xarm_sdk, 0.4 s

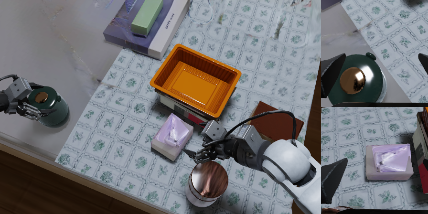R 414 82 209, 17 76 -63, 98 -22 0, 98. L 369 550 208, 63 -37 -68, -56 -82 -7, 98. Camera 101 55 1010, 42 17 -89, 37 -93 0
right.set_servo_cartesian([413.8, 81.6, 208.8, -179.7, -50.8, 77.1])
right.set_gripper_position(850)
left.set_servo_cartesian([368.9, 550.2, 207.8, -173.8, -46.5, -38.9])
left.set_gripper_position(847)

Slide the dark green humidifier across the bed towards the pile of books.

right.set_servo_cartesian([410.3, 106.2, 197.0, -179.5, -49.7, 82.2])
left.set_servo_cartesian([350.1, 602.5, 209.2, -176.0, -47.5, -39.1])
left.set_gripper_position(849)
